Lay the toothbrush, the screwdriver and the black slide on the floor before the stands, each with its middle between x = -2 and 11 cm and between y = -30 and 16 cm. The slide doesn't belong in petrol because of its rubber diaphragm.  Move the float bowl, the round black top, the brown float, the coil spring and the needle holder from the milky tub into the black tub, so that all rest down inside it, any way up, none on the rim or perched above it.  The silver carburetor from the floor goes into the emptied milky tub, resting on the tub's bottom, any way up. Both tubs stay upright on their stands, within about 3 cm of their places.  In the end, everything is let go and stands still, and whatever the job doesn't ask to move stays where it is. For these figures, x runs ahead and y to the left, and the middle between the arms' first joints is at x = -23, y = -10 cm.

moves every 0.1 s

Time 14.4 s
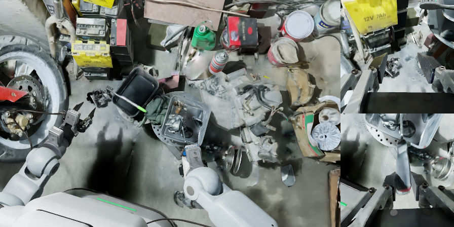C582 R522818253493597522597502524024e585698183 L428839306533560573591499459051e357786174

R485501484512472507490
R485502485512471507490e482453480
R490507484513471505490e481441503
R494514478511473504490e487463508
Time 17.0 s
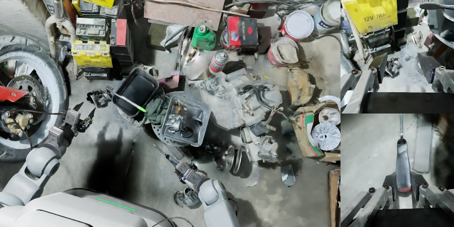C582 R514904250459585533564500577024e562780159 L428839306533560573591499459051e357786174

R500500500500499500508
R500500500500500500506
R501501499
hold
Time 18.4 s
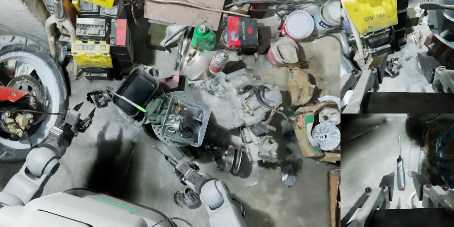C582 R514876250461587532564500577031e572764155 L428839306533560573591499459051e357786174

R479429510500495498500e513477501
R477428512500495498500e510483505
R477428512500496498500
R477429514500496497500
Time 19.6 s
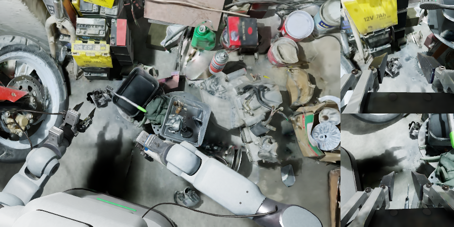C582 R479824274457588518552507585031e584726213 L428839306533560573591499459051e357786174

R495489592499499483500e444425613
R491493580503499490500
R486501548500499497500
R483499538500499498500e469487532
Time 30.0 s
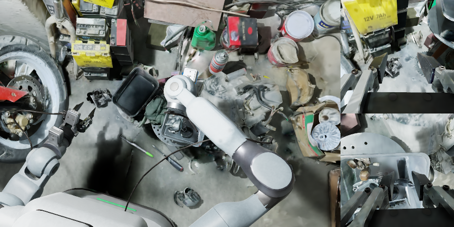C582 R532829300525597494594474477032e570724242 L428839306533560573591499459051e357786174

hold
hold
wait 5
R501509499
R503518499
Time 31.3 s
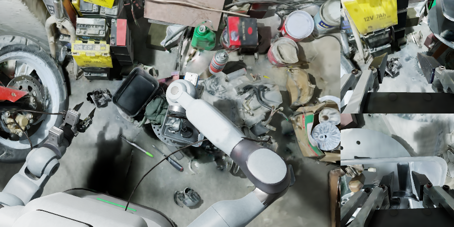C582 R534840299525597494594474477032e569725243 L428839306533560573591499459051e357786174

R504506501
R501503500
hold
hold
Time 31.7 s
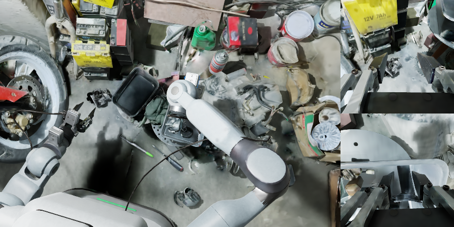C582 R534841299525597494594474477032e569726243 L428839306533560573591499459051e357786174

hold
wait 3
R501500500499500501468
R500500500499500501468
R500500500500500500478
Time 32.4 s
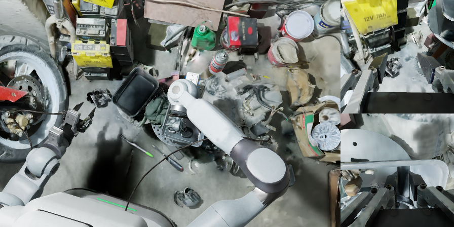C582 R534841299525597494594474477020e569726243 L428839306533560573591499459051e357786174

R500500500500500500481
R500500500500500500481
R500500500500500500481
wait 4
R499492500
R499483499
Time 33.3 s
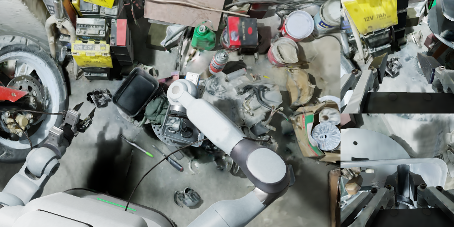C582 R534841299525597493594474477020e569726243 L428839306533560573591499459051e357786174

R498467500
R497456500
R482454492501496501490
R468458483501493501490e513519484
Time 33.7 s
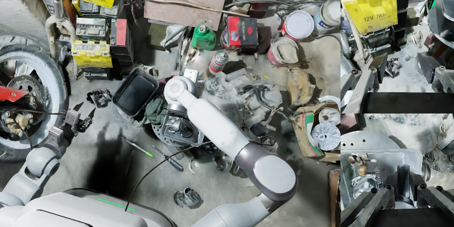C582 R533825298526596494594473478020e571721240 L428839306533560573591499459051e357786174

R449478470501490503490
R442493465500488504490
R442499462499487503490
R443499462500487502490
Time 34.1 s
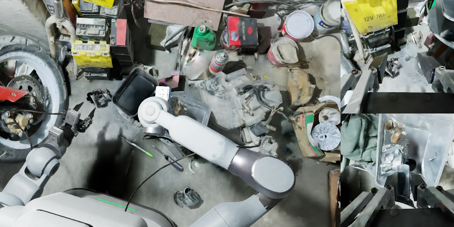C582 R509820284522598500597478493020e569725242 L428839306533560573591499459051e357786174

R444500462500487501490
R445500462500486502490
R446508466501486502490e468495530
R446517468501485502490e461498533
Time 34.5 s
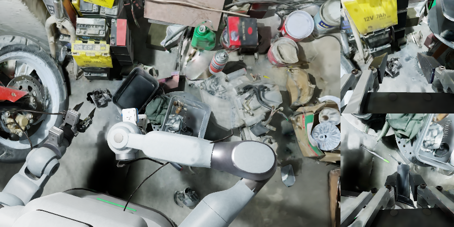C582 R485822271518598505598482510020e559726253 L428839306533560573591499459051e357786174

R454533477502481501490
R461546484503479501490
R472557489501480500490e465526519
R479561496501481499490e469527514
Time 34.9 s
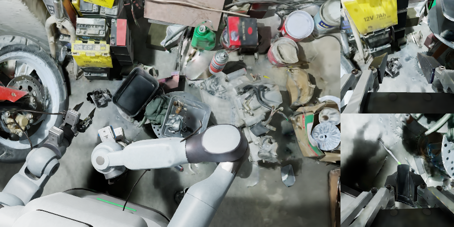C582 R469841266513598514591482538020e544734263 L428839306533560573591499459051e357786174

R485563503503483499490
R484564501502483499490
R485564501502483499490
R485563503502483499490e486551489
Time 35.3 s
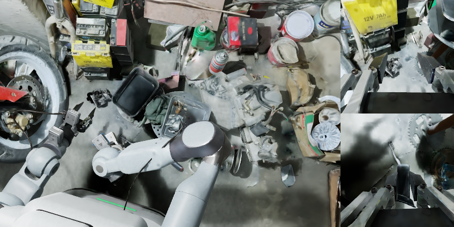C582 R461866269508597522578480559020e533748265 L428839306533560573591499459051e357786174

R491563502501486499490e492554482
R492563499500490500490
R498555501501495499490
R501548501e491534484
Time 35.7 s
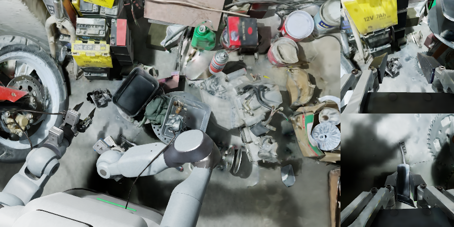C582 R457889269504597525569479569020e529764259 L428839306533560573591499459051e357786174

R503537501e497530482
R503529499
R502519501
R502513501
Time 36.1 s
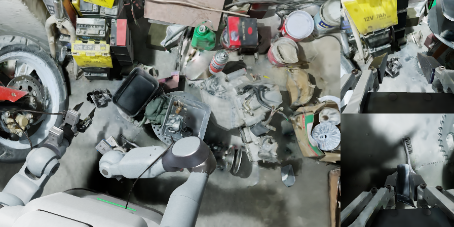C582 R458900269505597524570479568020e527772255 L428839306533560573591499459051e357786174

R501506500e501507494
R501502501e502505495
hold
hold
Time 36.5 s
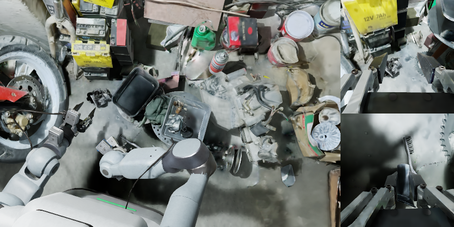C582 R458901269505597525570479568020e527774254 L428839306533560573591499459051e357786174

hold
hold
R500500500500500500540
R500500500500500500540
R500500500500500500537
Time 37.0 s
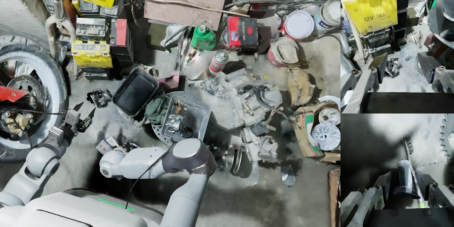C582 R458901269505597525570479568049e528774254 L428839306533560573591499459051e357786174

R500500500500500500518
R500500500500500500505
hold
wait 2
R500491500
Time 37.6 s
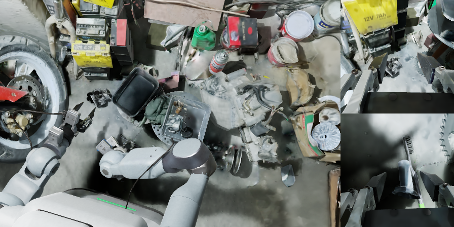C582 R458900269505597524570479568060e528773254 L428839306533560573591499459051e357786174

R500481500
R499463501
R499450500
R501437499499494501500
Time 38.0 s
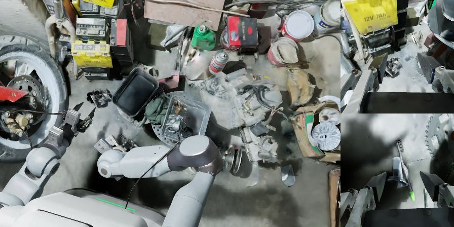C582 R459885269506597524569479569060e534765256 L428839306533560573591499459051e357786174

R503430497497489501500e526454513
R508428498496485501500
R510428496496482501500
R513429495496481501500
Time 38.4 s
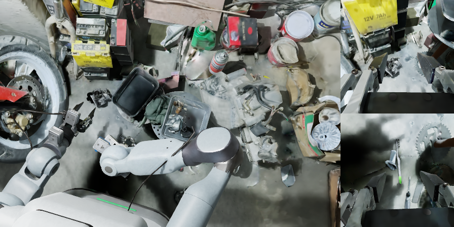C582 R463857267500598518553485583060e543740261 L428839306533560573591499459051e357786174

R515429495496480501500e495376515
R524431501496479500500e490366498
R531433506496478499500
R545447516496479499500
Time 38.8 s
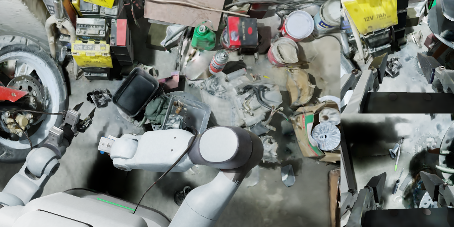C582 R472831267494599509524493597060e544695258 L428839306533560573591499459051e357786174

R554460524497481500500e522434453
R563478531497484501500e516452460
R566489537498485501500
R563498536497488501500
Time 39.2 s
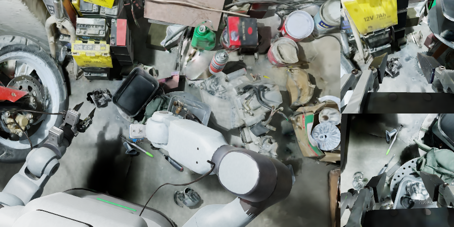C582 R495823278489599502498498600060e551678244 L428839306533560573591499459051e357786174

R557500535498489501500
R545506529499492500500
R535512522499494500500
R518515511499497501500
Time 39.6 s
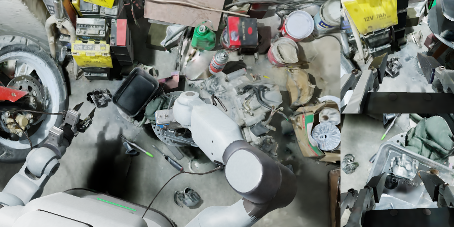C582 R511825288488599498485500599060e553680243 L428839306533560573591499459051e357786174

R508515505e506515506
R501509500
R500503500
hold
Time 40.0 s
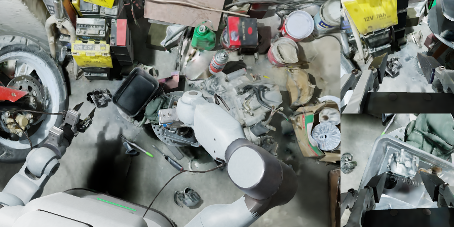C582 R512829288488599498486500599060e555683244 L428839306533560573591499459051e357786174

hold
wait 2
R498506499500499500500
R497513499500498500500
R497518498
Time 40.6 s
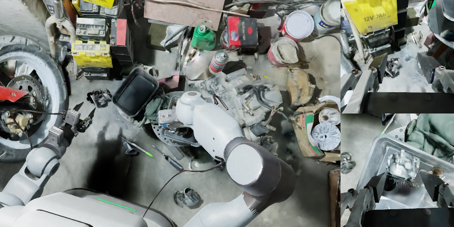C582 R512832288488599498484500599060e554685246 L428839306533560573591499459051e357786174

R497518499
R498515499
R499511499
R500506500
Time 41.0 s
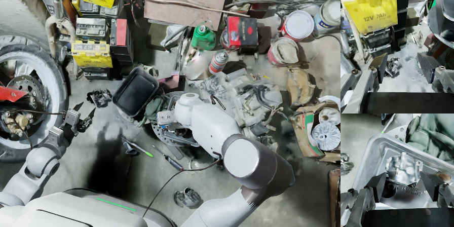C582 R511837288487599498484500599060e554688248 L428839306533560573591499459051e357786174

R501502500
hold
hold
hold
R500501500500500499460
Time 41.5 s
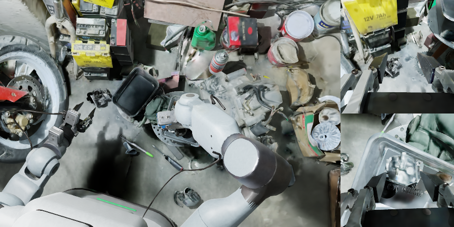C582 R511837288488599498484500599056e554689249 L428839306533560573591499459051e357786174

R500500500500500499460
R500500500500500500460
R500500499500500500460
R500500499500500500460
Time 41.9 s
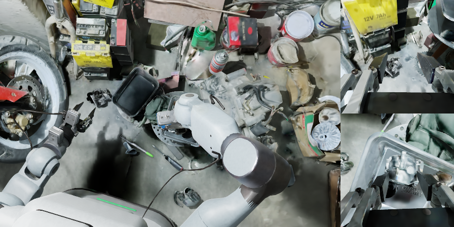C582 R511837288488599498484500599048e553688249 L428839306533560573591499459051e357786174

R500500500500500500460
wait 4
R500491500
R501483500
R502466502
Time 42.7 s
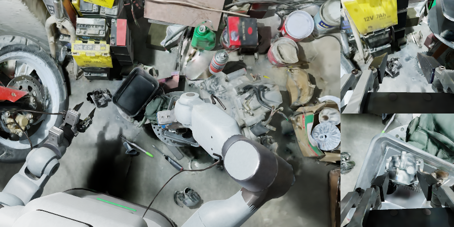C582 R511834288488599498484500599048e554686247 L428839306533560573591499459051e357786174

R502454501
R486451511501505500490e503479481
R470455518500510500490e498487492
R450472526501514501490
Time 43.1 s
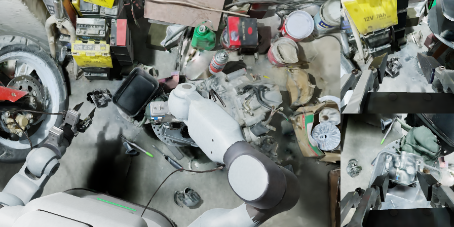C582 R504815292488599498496501600048e553679242 L428839306533560573591499459051e357786174

R443488533502517500490
R438499531501518501490
R439501532501519503490
R442508531502518503490
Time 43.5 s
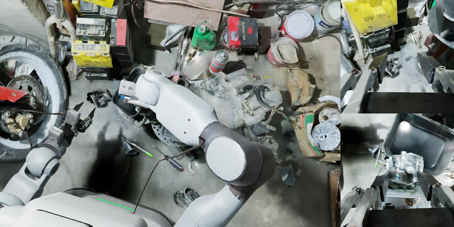C582 R480814305487599503524500597048e543684253 L428839306533560573591499459051e357786174

R445515530502518503490
R464529516500510501490e471522526
R485539507499502498490e471520521
R499537502499501497490
